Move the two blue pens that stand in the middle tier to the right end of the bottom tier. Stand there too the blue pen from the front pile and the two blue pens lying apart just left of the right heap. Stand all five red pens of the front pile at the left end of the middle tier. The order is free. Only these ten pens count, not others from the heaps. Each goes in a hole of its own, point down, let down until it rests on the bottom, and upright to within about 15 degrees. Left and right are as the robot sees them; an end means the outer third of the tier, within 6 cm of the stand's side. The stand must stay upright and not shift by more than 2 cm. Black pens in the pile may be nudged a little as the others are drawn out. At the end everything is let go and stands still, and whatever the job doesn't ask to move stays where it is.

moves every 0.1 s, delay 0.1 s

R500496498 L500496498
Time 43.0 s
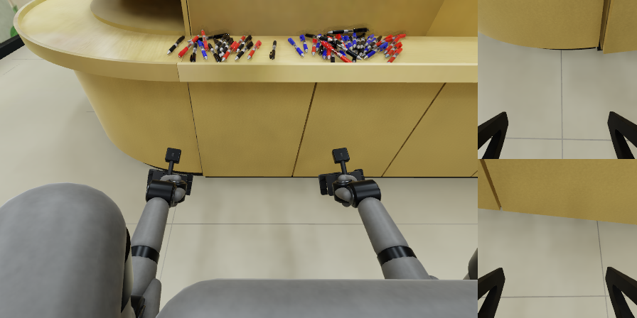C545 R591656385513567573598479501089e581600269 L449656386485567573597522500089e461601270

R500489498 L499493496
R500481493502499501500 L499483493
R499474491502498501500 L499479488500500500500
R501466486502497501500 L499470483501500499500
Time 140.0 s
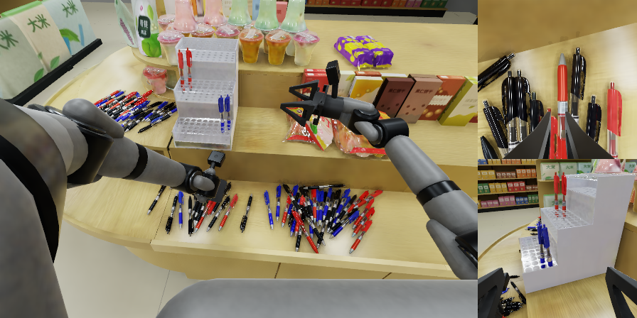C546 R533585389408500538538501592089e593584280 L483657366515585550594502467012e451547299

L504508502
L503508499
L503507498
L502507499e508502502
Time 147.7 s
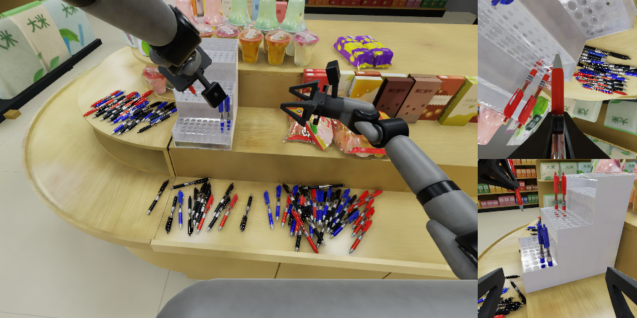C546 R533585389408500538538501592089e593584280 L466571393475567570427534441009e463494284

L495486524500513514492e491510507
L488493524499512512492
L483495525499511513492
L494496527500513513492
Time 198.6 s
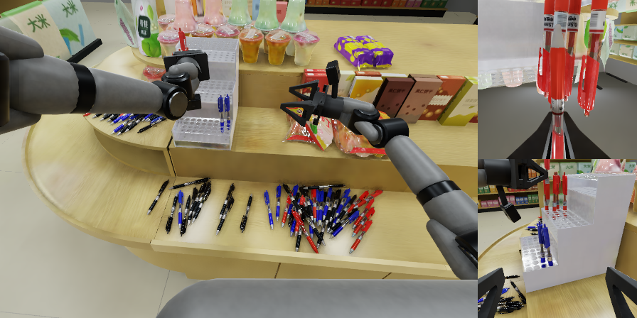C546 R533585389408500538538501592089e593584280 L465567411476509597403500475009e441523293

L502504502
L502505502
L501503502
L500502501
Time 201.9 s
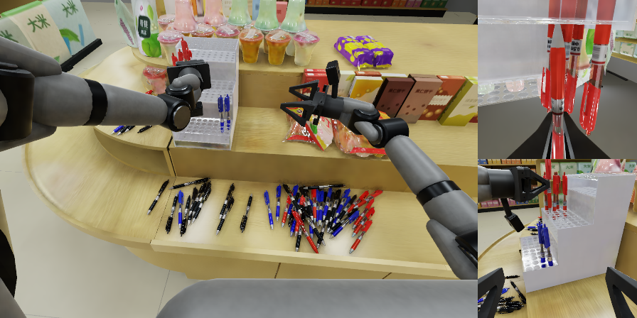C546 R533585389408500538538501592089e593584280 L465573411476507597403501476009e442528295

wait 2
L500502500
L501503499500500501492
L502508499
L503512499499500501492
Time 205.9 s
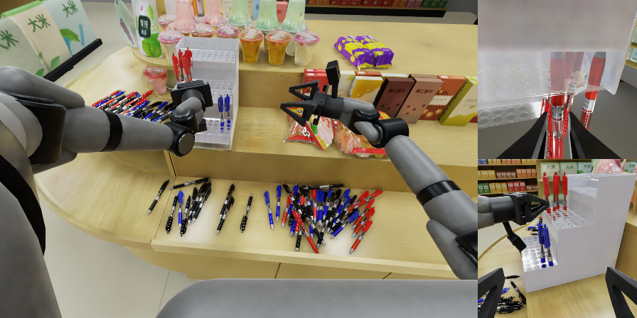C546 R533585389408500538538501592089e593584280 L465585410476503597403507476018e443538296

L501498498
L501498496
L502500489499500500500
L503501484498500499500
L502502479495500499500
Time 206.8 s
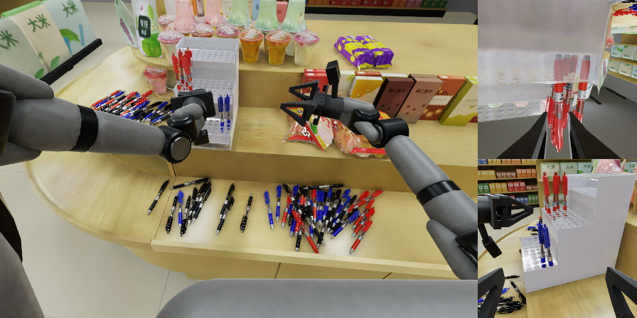C546 R533585389408500538538501592089e593584280 L469588396479520596403506478018e437529290

L493517472482501497507
L494519474482501497500
L494522474481501497500
L495523475481501496500
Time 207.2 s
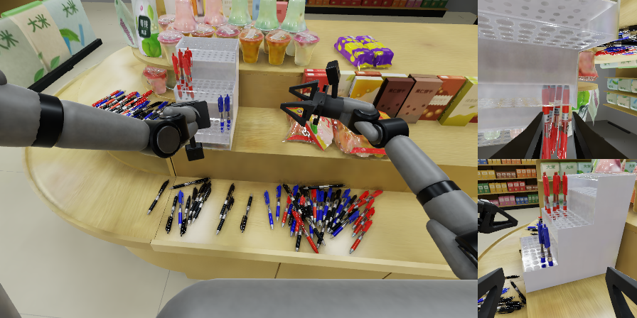C546 R533585389408500538538501592089e593584280 L466596385481546587403503477024e432522284

L494521477482501496500
L494523478482501496500
L495522479483501496500
L494524480482501496500
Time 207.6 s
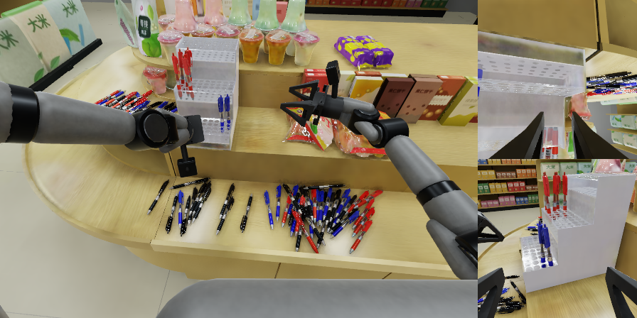C546 R533585389408500538538501592089e593584280 L464607375485568571402501478024e430519281

L491525481482501496500
L490526482482501496500
L492528481482501496500
L494530481481500496500
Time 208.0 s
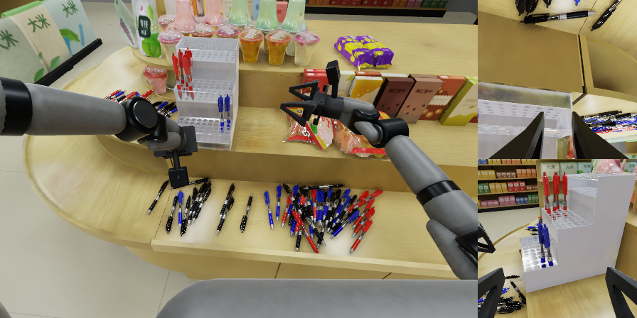C546 R533585389408500538538501592089e593584280 L460616367489585552402500480024e430520281

L498531481481501495500
L500531484481502495500
L498532483481502496500
L500533484481501495500
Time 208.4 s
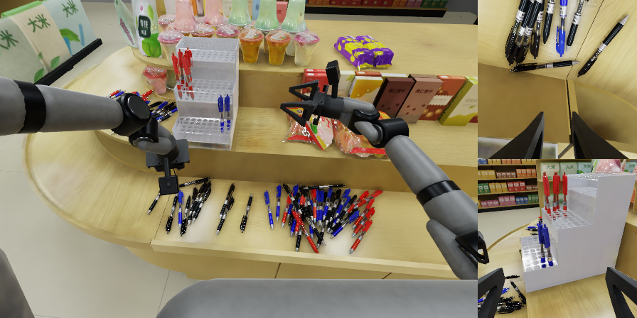C546 R533585389408500538538501592089e593584280 L455629359494597524402498481024e433526287

L502534485481501495500
L503534488482502495500
L505532490485502495500
L506522494491501497500
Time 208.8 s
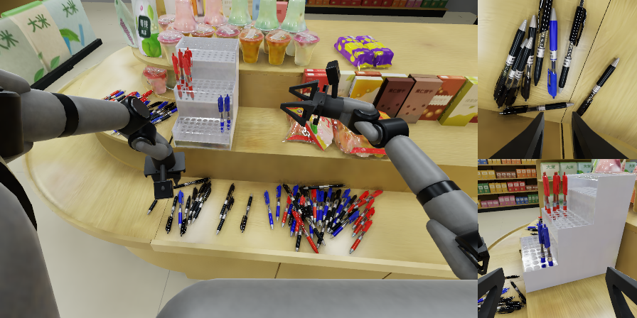C546 R533585389408500538538501592089e593584280 L453639355499600502402499482024e438534293

L507518495494501498500
L505517497495501498500
L504516499496501499500
L505514496496501499500
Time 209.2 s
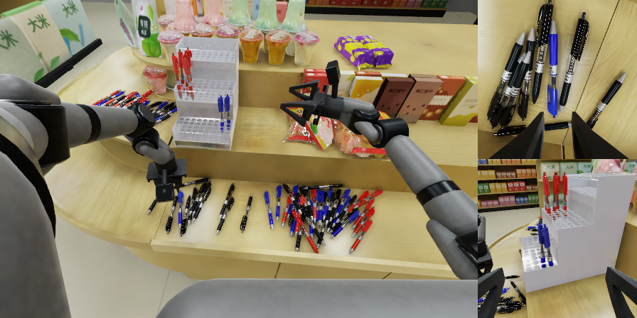C546 R533585389408500538538501592089e593584280 L453646354500600493402499483024e443542298

L506511498
L505510500
L504510499
L504511498
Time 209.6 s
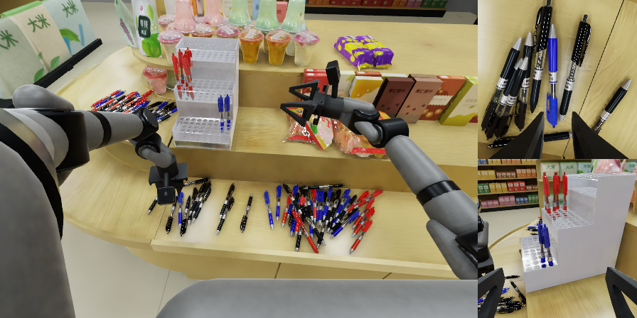C546 R533585389408500538538501592089e593584280 L453650353500600491401499483024e446545299

L504507499
L503506499
L503506499
L504506499
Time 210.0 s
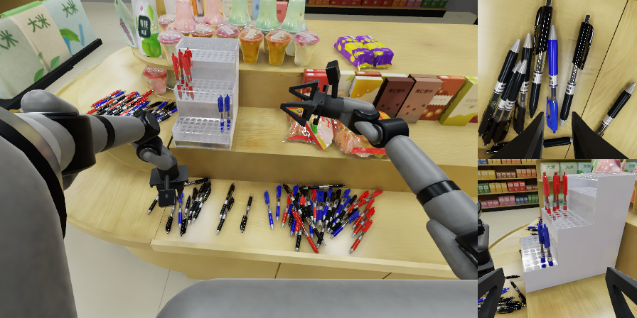C546 R533585389408500538538501592089e593584280 L453651353501600491401499483024e447546300

L504504499
L504502500
L503502500
L503502500
L503501500
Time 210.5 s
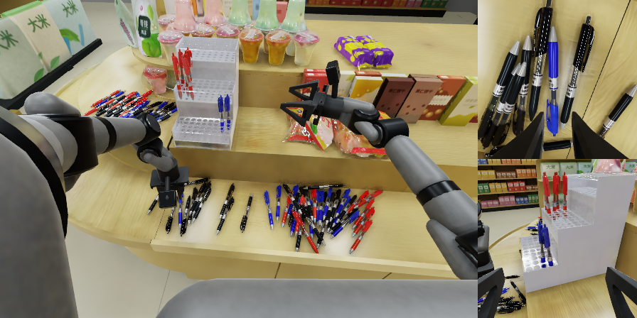C546 R533585389408500538538501592089e593584280 L454652353501600491401499483024e447547300

L503502500
L502502500
L501501500
L500501499
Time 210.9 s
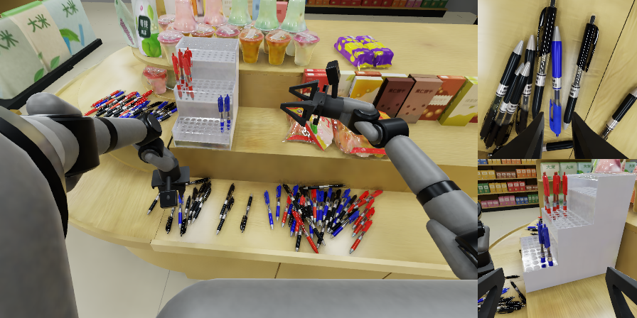C546 R533585389408500538538501592089e593584280 L455652353501600491401500484024e447547300

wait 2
L499504500500500500493
L500508500500500500493
L501516498
L504521497
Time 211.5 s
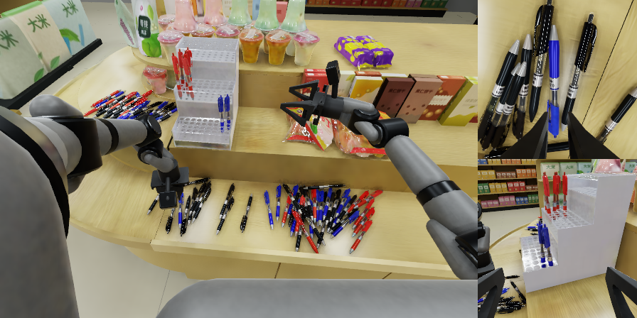C546 R533585389408500538538501592089e593584280 L454654353501600491401499483017e448548300

L504515497
L504513498501500500500
L502513500
L501512501
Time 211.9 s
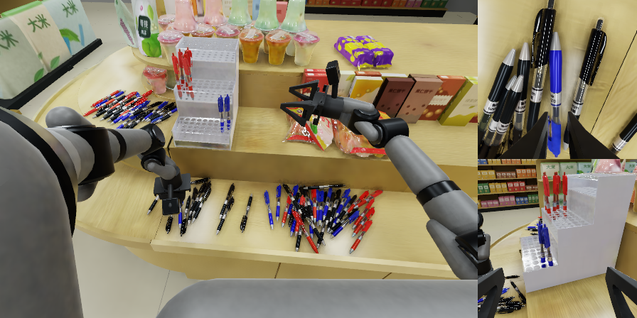C546 R533585389408500538538501592089e593584280 L454660352501600491401499483017e450552300

L503511499
L502509500
L502508501
L502509500
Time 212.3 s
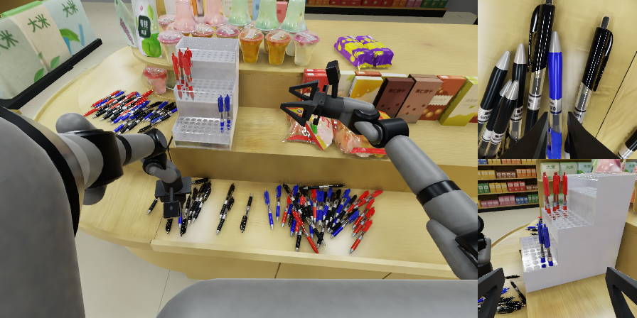C546 R533585389408500538538501592089e593584280 L454663352501600492401499483017e452555301

L502508500
L503507500
L502506499
L502505499499500499483
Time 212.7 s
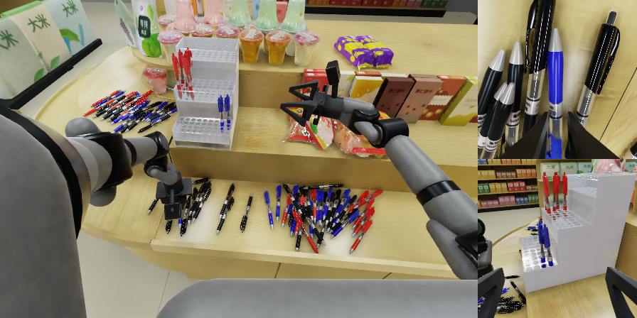C546 R533585389408500538538501592089e593584280 L455665353501600492401499483017e454557302

L501503499499500500483
L502502499500500500492
L503502499500500500492
L502502500500500500492
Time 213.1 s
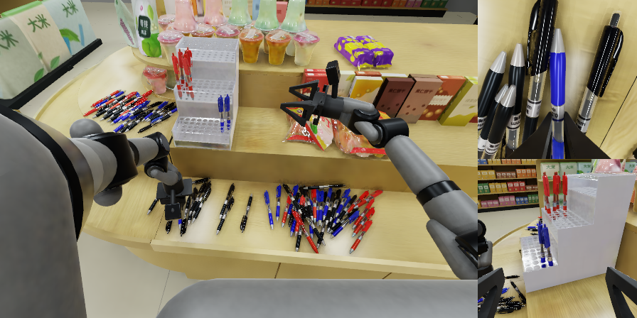C546 R533585389408500538538501592089e593584280 L455666353502600491401500483009e455557302

hold
L499502499
L499502499
L499502499
L499502499
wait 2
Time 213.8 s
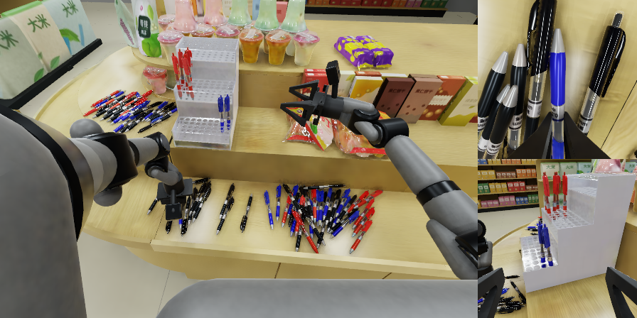C546 R533585389408500538538501592089e593584280 L455666353501600491401500483009e455557302

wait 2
L500499500
L500496500
L502489501502500499492
L500481503503500500492
L497469507507499501492
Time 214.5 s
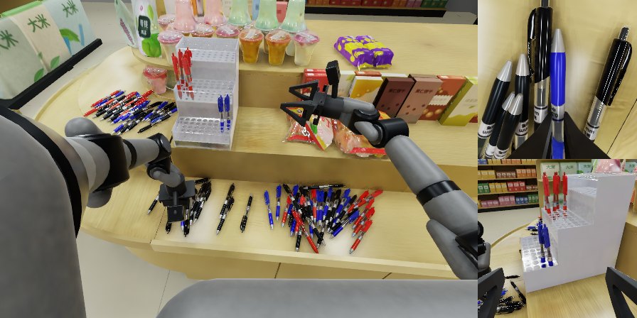C546 R533585389408500538538501592089e593584280 L457665350502600490401500484009e451555300

L498460512512498502492
L500455511516499503492
L500454510518498504492
L504452511519498504492
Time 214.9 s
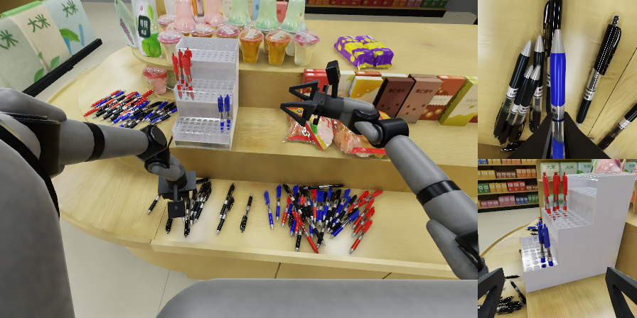C546 R533585389408500538538501592089e593584280 L459652352499600508401500483009e439541294

L506452513520499504492
L509453513520499504492
L511455513519499504492
L512455514519499504492
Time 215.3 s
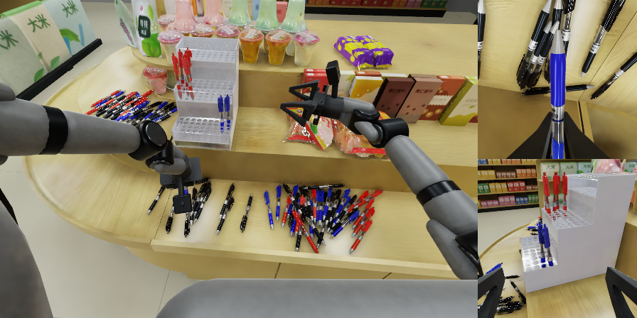C546 R533585389408500538538501592089e593584280 L464635356493594533402499481009e432528286

L513455515520500504492
L515457515520500504492
L516458516520500504492
L518458517519500504492
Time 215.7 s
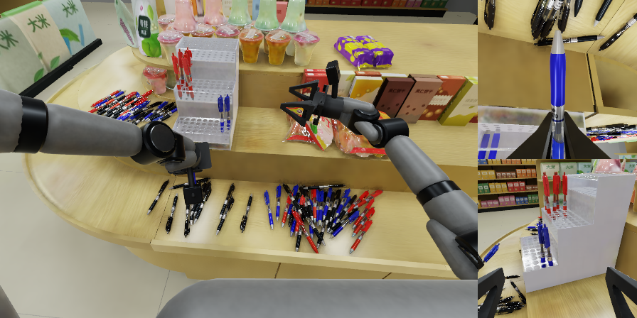C546 R533585389408500538538501592089e593584280 L471617361487579560402499480009e430520282

L518459518519500504492
L520460520520500504492e503499503
L524462519519501504492e505502507
L526465520519501504492
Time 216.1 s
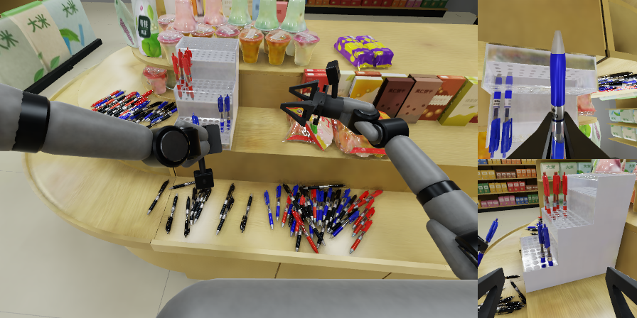C546 R533585389408500538538501592089e593584280 L475603368481562576403498477009e431519282

L526466522519501504492
L526469525519502504492
L522472529519501504492
L520478532518501504492
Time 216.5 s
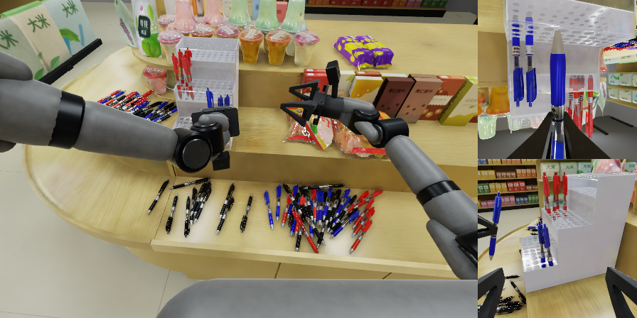C546 R533585389408500538538501592089e593584280 L485588379477534591403499476009e437522288

L520485531517501504492
L514492520511501502492
L512498518509501501492
L510500521510501502492
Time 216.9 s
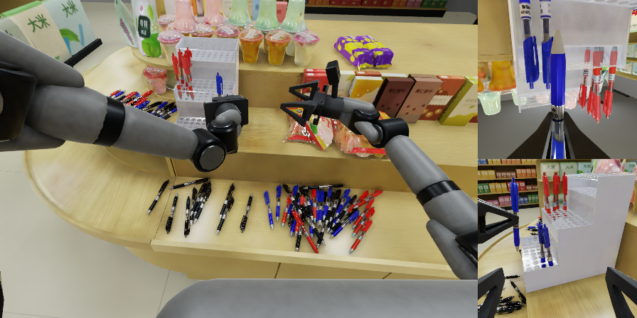C546 R533585389408500538538501592089e593584280 L489585387476519595403499476009e443526294

L508502515507501502492
L508507507504502501492
L505507507504501500492
L503509506
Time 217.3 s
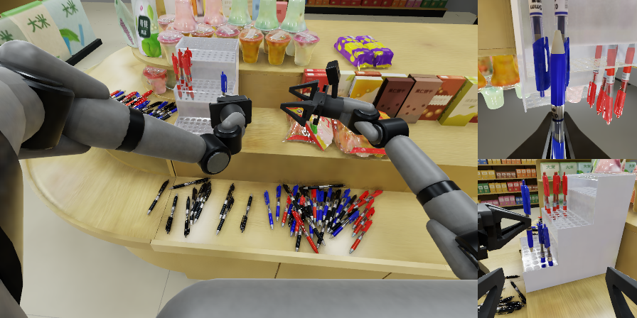C546 R533585389408500538538501592089e593584280 L491588393476509597403499476009e447532298

L504504503
L505500503
L503501503
L503503502
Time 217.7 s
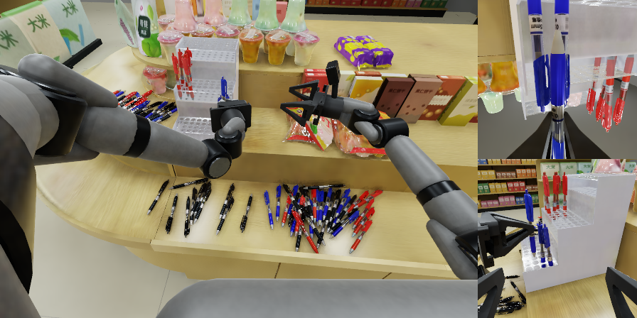C546 R533585389408500538538501592089e593584280 L491591393476510596403499476009e449535299

L504504502
L503503502
L503503502
L503500502
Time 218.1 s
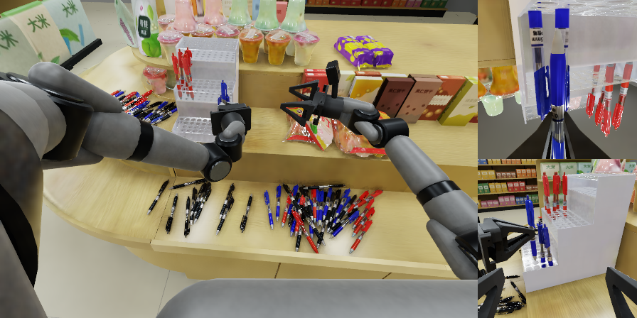C546 R533585389408500538538501592089e593584280 L491594393475510596403499475009e449537299

L504498502
L504496502
L504496502
L504496502
L503496502
L502497502
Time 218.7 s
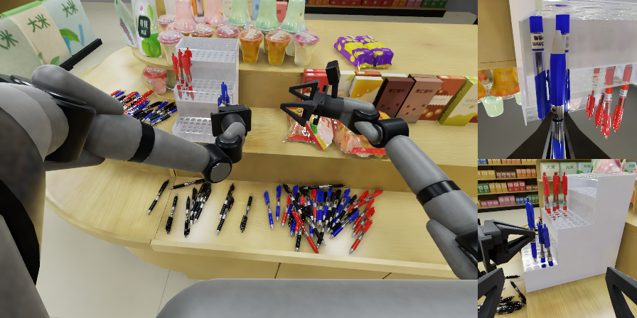C546 R533585389408500538538501592089e593584280 L491594393476509596403499475009e449538299

L502498501
L502499500
L502500500
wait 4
L501501500
L501502500
L501505500
L501508500500499501492
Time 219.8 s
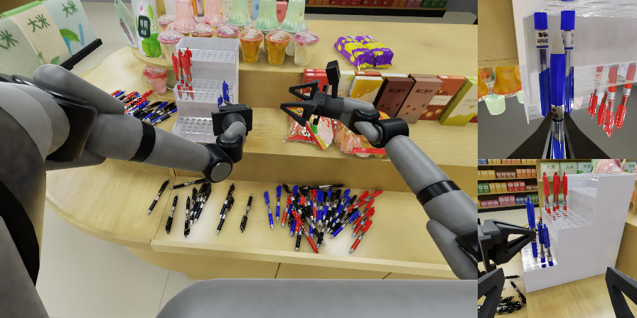C546 R533585389408500538538501592089e593584280 L492593393476509597403500476009e450538299

L500510500
L500512499
L497513499
L497512500
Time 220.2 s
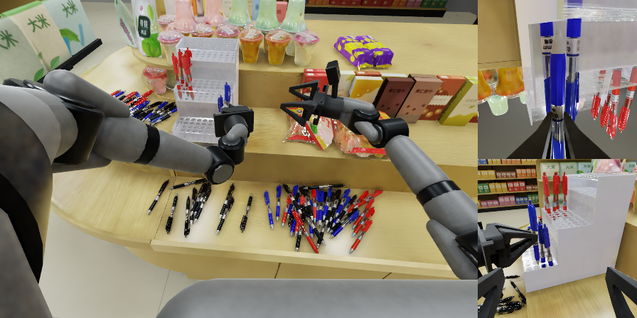C546 R533585389408500538538501592089e593584280 L493595394477508597403499477009e451540300

L498515499
L499516499
L499517499
L499517499
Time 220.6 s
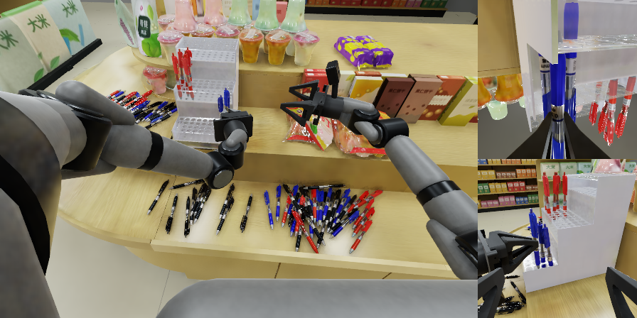C546 R533585389408500538538501592089e593584280 L493599394476508597403499476009e452543300

L499515499
L499513499
L499510499
L499511499
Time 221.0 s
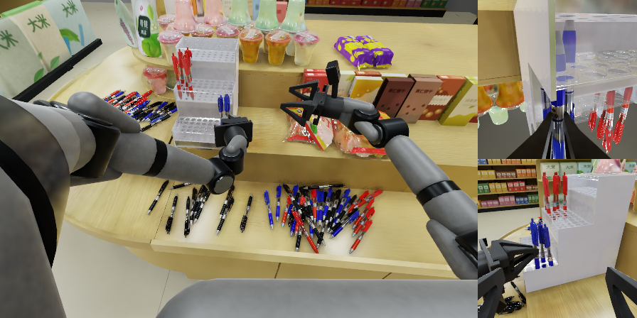C546 R533585389408500538538501592089e593584280 L493604394476508597403499476009e453546300

L499510500
L499509500
L499508499
L499506499
